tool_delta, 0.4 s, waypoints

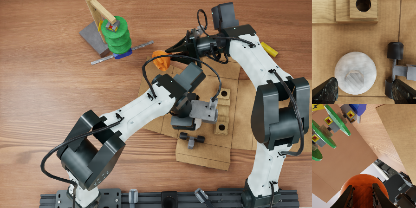R 9 719 400, -95 30 -4, 27 78 -57, 21. L 77 822 223, 38 92 -11, -18 -5 -98, 50. Camera 890, -4 95 32, 100 5 0

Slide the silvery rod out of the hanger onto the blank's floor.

R492507486486520482479 L485506436511515499501
